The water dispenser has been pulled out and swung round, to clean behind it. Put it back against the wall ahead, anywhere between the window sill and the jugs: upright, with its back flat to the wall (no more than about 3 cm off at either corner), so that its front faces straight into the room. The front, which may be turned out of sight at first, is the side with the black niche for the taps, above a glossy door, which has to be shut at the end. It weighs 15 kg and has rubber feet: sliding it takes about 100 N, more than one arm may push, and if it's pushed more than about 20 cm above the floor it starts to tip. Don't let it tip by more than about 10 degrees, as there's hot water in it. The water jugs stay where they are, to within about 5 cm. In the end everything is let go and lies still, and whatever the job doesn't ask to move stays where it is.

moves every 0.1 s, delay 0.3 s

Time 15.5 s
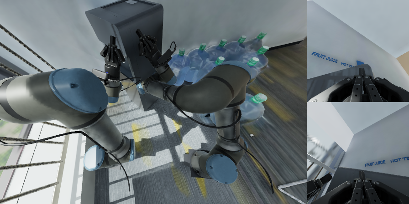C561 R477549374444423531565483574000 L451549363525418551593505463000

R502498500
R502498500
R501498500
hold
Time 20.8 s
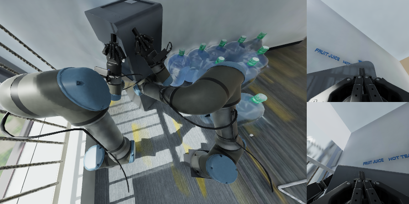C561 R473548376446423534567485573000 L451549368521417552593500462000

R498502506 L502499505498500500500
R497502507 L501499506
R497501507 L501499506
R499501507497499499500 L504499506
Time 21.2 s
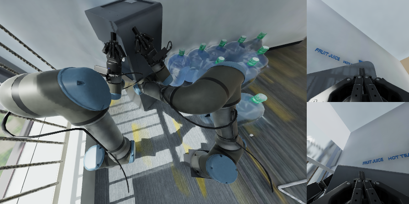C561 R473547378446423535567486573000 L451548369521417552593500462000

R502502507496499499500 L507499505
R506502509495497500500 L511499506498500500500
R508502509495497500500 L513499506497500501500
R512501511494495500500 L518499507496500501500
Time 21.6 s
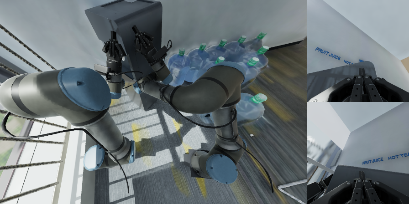C561 R473547379446424535566487574000 L452547370521418553593499463000

R514501511493495500500 L521498506496500501500
R519502512491493500500 L526499506496500501500
R520502512490493500500 L527499505496500502500
R521502511490492501500 L528499505496500502500
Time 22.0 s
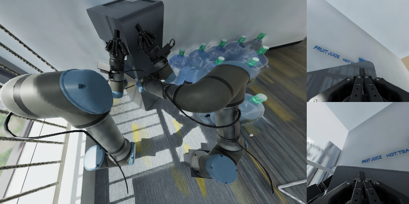C561 R478546382445425537563492577000 L456547372521420556593498463000

R520502511490492501500 L527500505496499501500
R520503510490492501500 L527500506496499501500
R519503511490492501500 L526500506496499501500
R518503511490492501500 L524500507496500502500
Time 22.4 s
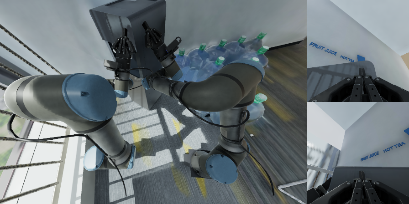C561 R486546385443428540556502583000 L465547374522423560593498464000

R517502511489492501500 L524501507496500501500
R517502512489493501500 L524501508496499501500
R517502512489493502500 L524501509496499501500
R516502512490493502500 L523501509496499502500
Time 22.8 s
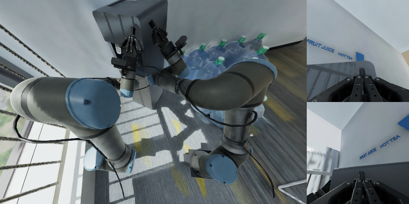C561 R494546389440432542547513588000 L474546375522426563594498465000

R515502512489492502500 L522501510496500501500
R515502512489492502500 L522501510496499501500
R515502513489492502500 L522501511496499501500
R515502513489493502500 L522501511496499501500
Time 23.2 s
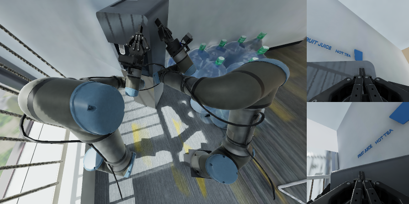C561 R501546393438436545538526589000 L483546378523429566594498466000

R514501514489493503500 L521501511496500501500
R514502514489493503500 L522502511497500501500
R514502515489492503500 L522502511497499502500
R514503515488492503500 L522502512496499501500
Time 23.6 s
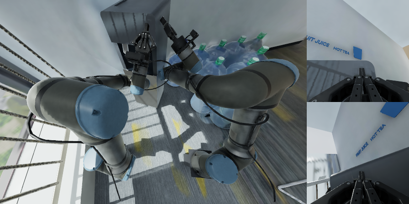C561 R507546398436440548529539587000 L490546381523432569594497467000

R513503516487493503500 L522502513495499501500
R513504517487493503500 L522501514496499501500
R513504518488493503500 L522501515496499502500
R513503518488493503500 L522502516496499502500
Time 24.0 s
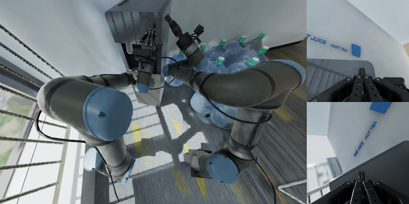C561 R514546403434444550519552583000 L498546384523434572595497467000

R513504519487493503500 L522502517496499501500
R514504521486493503500 L523502518496499501500
R514504522486493503500 L523502519495499501500
R513504523486494503500 L523502521495499502500
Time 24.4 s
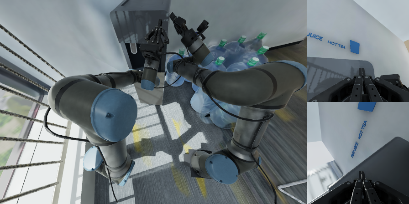C561 R520546409432449553510565575000 L506546389523438575595498468000

R513504523486494503500 L523502522495499501500
R512504524486495503500 L523502523495499501500
R512504524487495502500 L522502523495498501500
R511504525487496502500 L521502524495498502500
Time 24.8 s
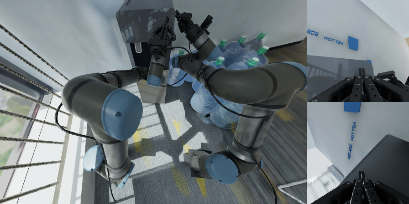C561 R526546417430456556502578563000 L515546395523442578595497469000

R510504525488496502500 L521502525495499502500
R509504525488497502500 L520502525495499501500
R508504525489497501500 L519502526495499501500
R507504525489497500500 L518502526495498501500
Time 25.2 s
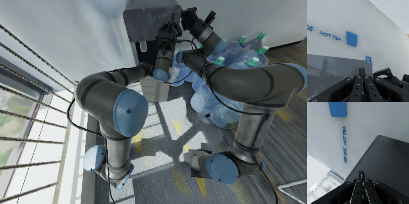C561 R532547426429463560496587549000 L523546403523447581596497471000

R506504526490497500500 L517502527495498502500
R506504526490498500500 L516502527496498502500
R505503526491498500500 L515502528496499502500
R503503523492499500500 L512502525496499501500
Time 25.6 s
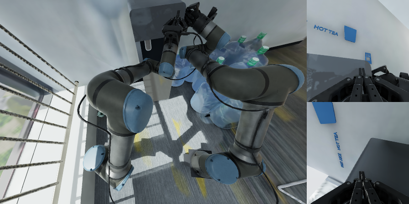C561 R537547436428470563493593536000 L530545412523452585596497472000

R502503521493499500500 L510502523496499501500
R500503516494499499500 L507502519497498500500
R500503514495499499500 L506502517497498500500
R498503510497499499500 L503502513
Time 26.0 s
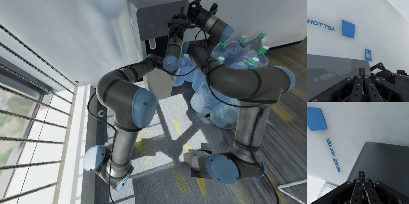C561 R540548445428477565493596526000 L536545421523456587596497473000

R497502507 L501502511
R496502504 L499502507
R495502501 L498502505
R495502499 L497502503
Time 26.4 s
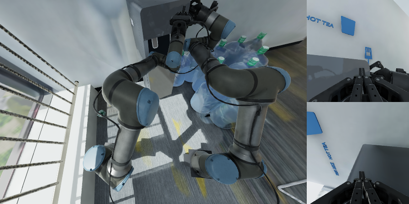C561 R542548450428481566493598520000 L539546426523459588596497474000

R495503499 L497502503
R495503499 L497502503
R495502499 L497502503
R495502499 L497502503
R495502499 L497502503
R497503499 L499503502
R499504498 L501503502499499501500
R503505497500499501500 L505505501
R505506497 L507506501499499502500
R505506496500498502500 L507506500
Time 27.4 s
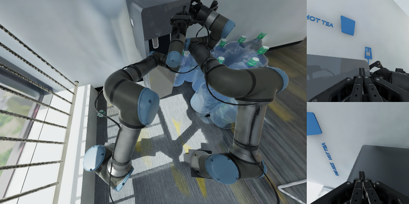C561 R542548451428481566493598520000 L540546426523459588596497474000

R505506496 L507506500500499502500
R504506496 L506506501
R503505497 L504505501
R500500500 L500500500500500500500
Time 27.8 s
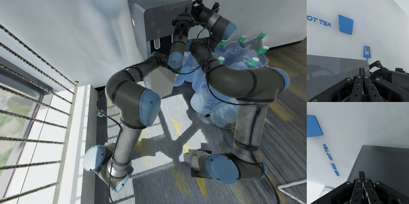C561 R545549450428480566491598520000 L543547425523459588596499474000

R500500500 L500500500
L498499500
R499503500 L499498500
L499498500
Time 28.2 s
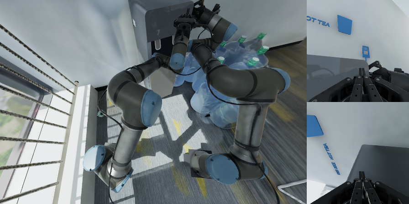C561 R546550449427480565491597520000 L545548424524459588596499473000

L499498500
L499498500
L499498500
L499498500
L499498500
L499498500
R502497502501502501500 L492495488502496501500
R504494504501505501500 L485491476504492503500
R510486505508511501500 L466479463508489502500
R514479504514515500500 L453471460511490501500
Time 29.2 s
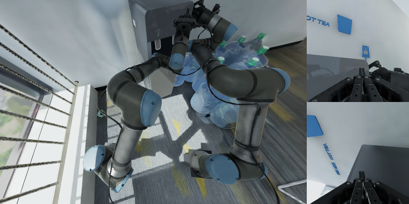C561 R546550449427480565491597520000 L544548424524459588596499474000

R518473499522519499500 L441464465515494498500
R518473495525521498500 L438462472516498496500
R518474487528522497500 L440462478517503495500
R517476482529522497500 L442464479517506495500
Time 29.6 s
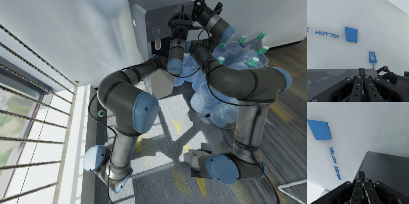C561 R550545451437471572494594533000 L531540412514450586599503486000

R516483475529523497500 L446469481518509497500
R515487472528524498500 L447472481518510498500
R512494466527525499500 L451479482517512501500
R509497463526526499500 L453485483516514502500
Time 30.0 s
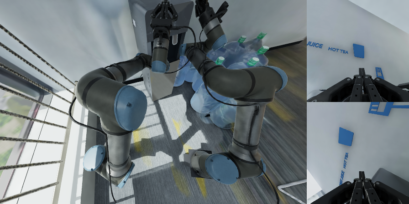C561 R557535446457446572511576564000 L509527404513432572598501482000

R500507457524527498500 L457497488513517505500
R494512454523528497500 L458505493512518507500
R474521453519527494500 L460521507507519508500
R460523453516526492500 L460533520503520507500
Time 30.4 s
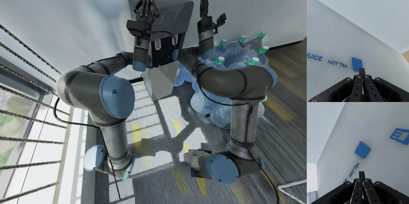C561 R561532432477423559536550579000 L491520397524419553594507467000

R440525463509519487500 L467541533497518503500
R435519470505512485500 L474540538495515500500
R428516479501505482500 L484538541494512496500
R426516482499501481500 L488536541494510494500
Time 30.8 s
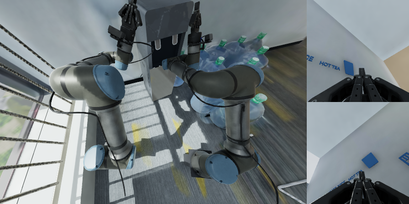C561 R550540415488412545565527571000 L476528401543418538582518446000

R431514486497498482500 L494532536494508492500
R436513487497496483500 L497529533494506492500
R452510490498496487500 L500522524496504493500
R463509492498496490500 L501517519497503495500
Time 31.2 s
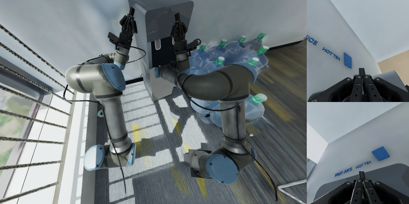C561 R524546407471416545574510566000 L469542415544418537574510433000

R482504496499498495500 L502509509499502497500
R493501498 L502504504
hold
hold
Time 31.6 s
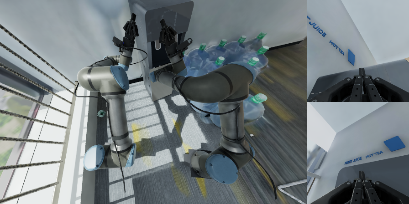C561 R507550404456423546572500570000 L469549424540417539571500429000

hold
R501499501 L502501500
R500499502 L502501501
R499499502 L502501501
R499501503 L502500501
R499502503 L503500501
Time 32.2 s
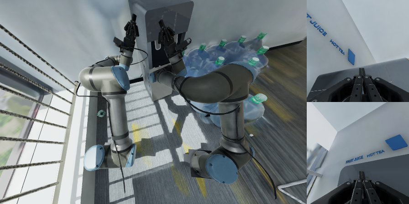C561 R506550403455423546571500570000 L469550424539417539570500429000

R499503503 L502500502
R498503503 L502500502
R498503504 L502500502
R498502503 L502501501
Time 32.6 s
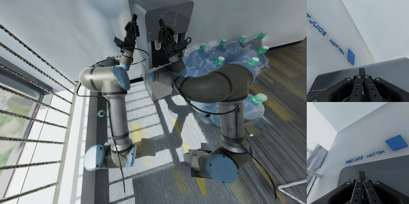C561 R505550404455423545571499570000 L470550425539417539570500429000

R499502503 L502501501
R499502503 L502501501
R498502503 L502501501
R498502504 L502500502
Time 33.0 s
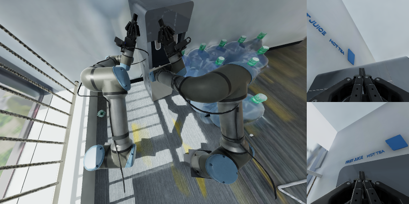C561 R505550405455423545571499570000 L471550425539417539570500429000

R500500500 L500500500
hold
R501501499
hold
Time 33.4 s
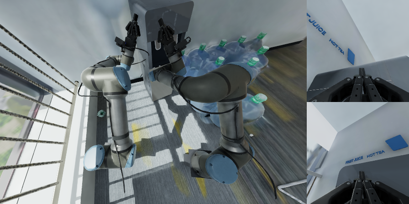C561 R505549405455423545571499570000 L471550425539417539570500429000

hold
hold
L501499500
L502499501
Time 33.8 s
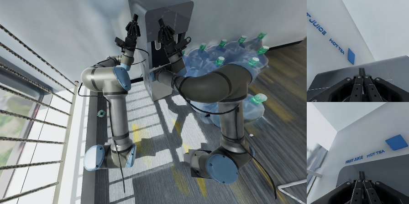C561 R505550405455423546571500570000 L471550425539417539570500429000

L502500501
L503500501
L500500500
hold
L499501500
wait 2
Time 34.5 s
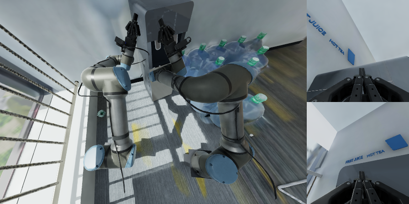C561 R505550405455423546571500570000 L471549425539417539570500429000

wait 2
L501500500
L502500500
L503499501
R501499501 L503499501
R502499501 L504499502
R502499501501500501500 L505501502
R502499502 L506501502
R500500500500500500500 L500500500500500500500
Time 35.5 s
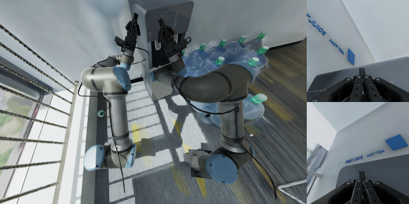C561 R505550405455423546571500570000 L471549425539417539570500429000

R500500500500500500500 L500500500
L498502499
R499498499
R498502501
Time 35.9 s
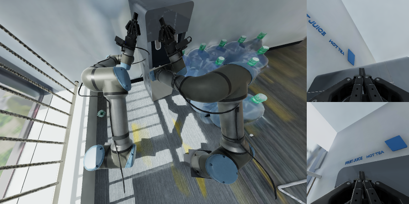C561 R506549405455423545571500570000 L471549425539416539570500429000

R498502501
R499501501
hold
hold
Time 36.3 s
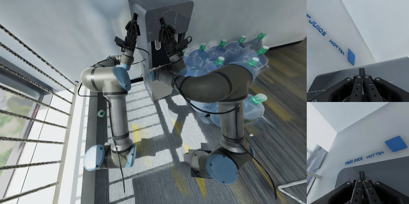C561 R506549405456422545571500570000 L471549425539416539570500429000

hold
R500504499499500499500 L499502499499500501500
R500507498 L498504499
R500506498 L499503499
L501501500
L502501501
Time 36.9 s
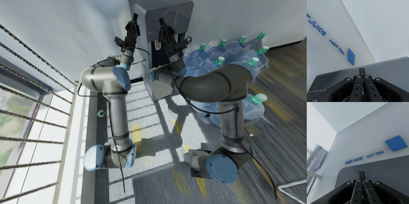C561 R506550405455423545571500570000 L471550425539417539571500429000

L503501502
L503501502
L503501502
R501499501 L503501502
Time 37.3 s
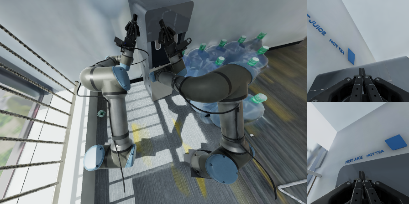C561 R506551405455423546571500570000 L471550425540417539571500429000

R501499502 L503501502
R502499504 L504501503
R502500505499500500500 L505501503499501500500
R502501506 L506501503
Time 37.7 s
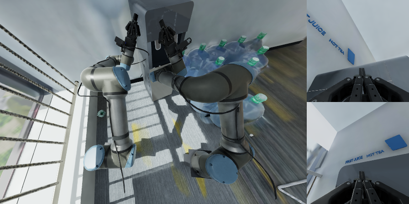C561 R506550404455423545571500570000 L471550425540417539571500429000

R502501505 L507502502
R502500505 L507502503
R502500505 L506501503498501501500
R502501506 L506501505
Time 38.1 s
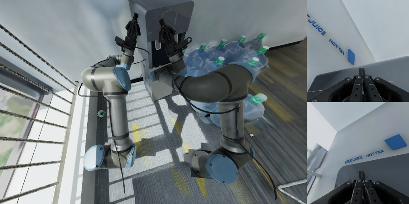C561 R507550406455423546571500570000 L471549426539417539571500429000

R501501507498500500500 L506501505
R501501508 L505501505
R501501508 L505501505
R501501508 L505501505
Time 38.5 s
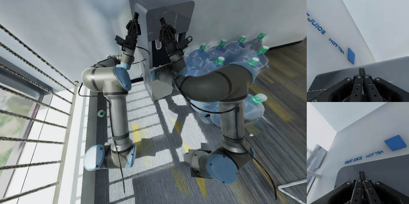C561 R507549406455423545571500570000 L472549427540417540570500429000

R502502508 L506501505
R501502508 L506501505498500501500
R501502508498500500500 L506501505
R499502508 L504501506
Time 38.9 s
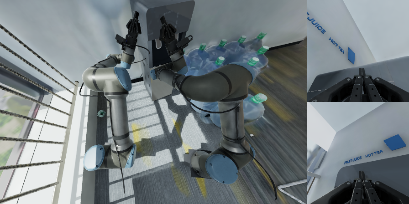C561 R508548408455423546571501570000 L473548428540417540570500429000

R498502508498501500500 L503501506498501502500
R494502509 L499501508497501502500
R490502509498502500500 L497502509497501503500
R486503509498503500500 L494502511496501503500
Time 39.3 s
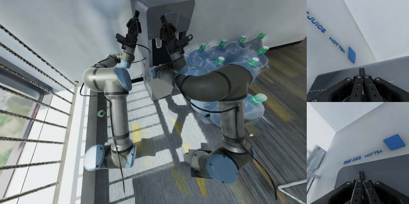C561 R508548409456423546571501570000 L473548430540418541571499429000

R483503509499503500500 L492501512496502504500
R480504509499503500500 L490502513495502505500
R479504509499504500500 L489501514495501505500
R478504509498504499500 L489502514495501506500
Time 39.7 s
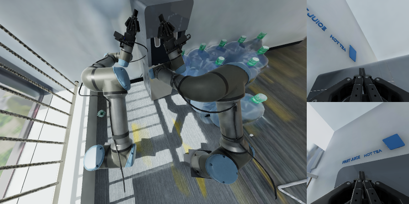C561 R505547411457423548573502568000 L470547433543421543570499429000

R478504510499504499500 L489501515494501505500
R478504511499504499500 L489501514495502506500
R479504512499504500500 L490501514495501505500
R479504512499504500500 L491501515495501506500
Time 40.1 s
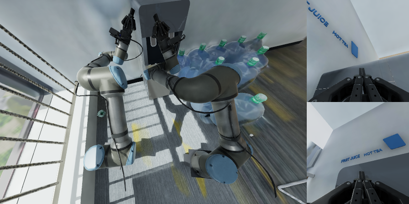C561 R497547413460423550576502565000 L465547438548426547570499428000

R500500500500500500500 L500500500500500500500
R500500500500500500500 L500500500500500500500
R503500498 L499500502
R497500500 L503499499
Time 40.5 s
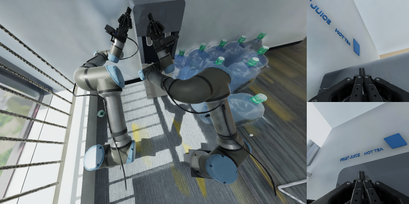C561 R490547415462423551579502562000 L460547440549429550570499429000

R497499503 L505500496498502503500
R496499505 L508497494498502503500
R497500502 L512498491498502502500
R501497501 L513498493498502502500
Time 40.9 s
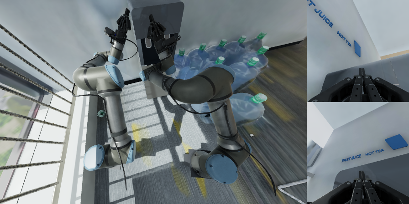C561 R492547412461422549577501563000 L458548439548428549571499430000

R503503498 L510499494
R507501499 L512499493
R506500498 L506500498
R505500498 L506500498
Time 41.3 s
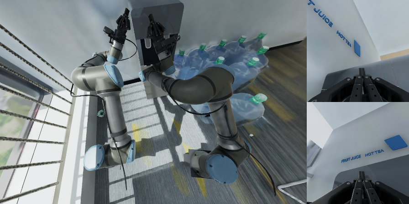C561 R492547411462423551578502562000 L458548438549429550571499429000

L506500498
L506500498
L506500498
L506500498
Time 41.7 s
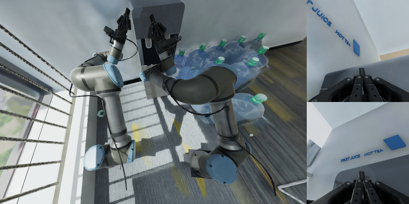C561 R494547411462423551579502562000 L459547437549429550570499429000

R501500498 L503501497
R500501495 L501501496
R497502496 L502503495
R493504498500499499500 L505503495501501500500
R490505499 L507504494
R500500500500500500500 L500500500500500500500
R500500500500500500500 L500500500
L498498502
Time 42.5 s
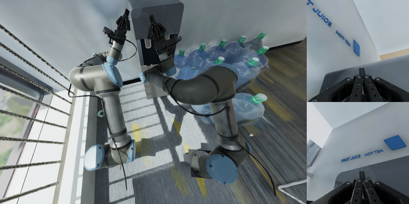C561 R493547409461423551578502562000 L458548437550429550570499429000

R498502500
hold
hold
hold
